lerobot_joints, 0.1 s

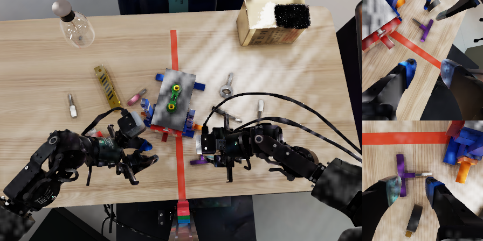R joints 35 47 -75 87 26 38 -21, 221 -76 66, 2 52 -85, 100 -3 0, 28. L joints -19 -54 45 101 -74 -29 50, 213 60 151, 1 -73 -68, -79 -42 45, 31. Camera 154 1 750, 22 -2 -98, -5 -100 1
{"right_j1.pos": 35.0, "right_j2.pos": 46.9, "right_j3.pos": -74.5, "right_j4.pos": 87.1, "right_j5.pos": 25.9, "right_j6.pos": 37.5, "right_j7.pos": -21.0, "right_grip.pos": 30, "left_j1.pos": -19.2, "left_j2.pos": -53.5, "left_j3.pos": 44.9, "left_j4.pos": 101.1, "left_j5.pos": -74.3, "left_j6.pos": -28.8, "left_j7.pos": 50.1, "left_grip.pos": 33}

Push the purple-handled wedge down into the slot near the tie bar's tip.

{"right_j1.pos": 34.4, "right_j2.pos": 46.2, "right_j3.pos": -75.8, "right_j4.pos": 87.4, "right_j5.pos": 24.1, "right_j6.pos": 38.0, "right_j7.pos": -20.8, "right_grip.pos": 30, "left_j1.pos": -18.9, "left_j2.pos": -53.3, "left_j3.pos": 45.1, "left_j4.pos": 101.0, "left_j5.pos": -74.0, "left_j6.pos": -28.7, "left_j7.pos": 50.1, "left_grip.pos": 33}
